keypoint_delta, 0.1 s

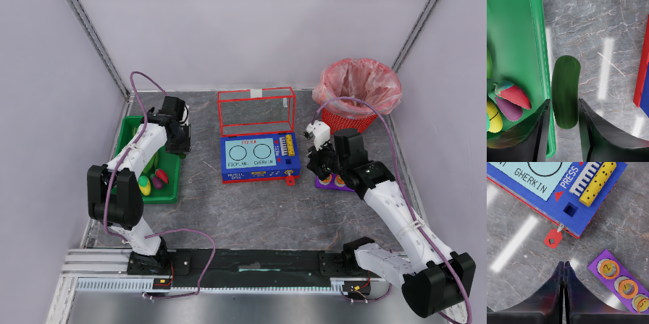R 183 761 419, -48 64 60, 78 1 62, 0. L -235 831 518, -1 92 39, 100 1 -1, 28. Camera 949, -2 87 49, 100 3 0

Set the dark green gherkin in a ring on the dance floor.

R500500500 L534477504488490518527491520
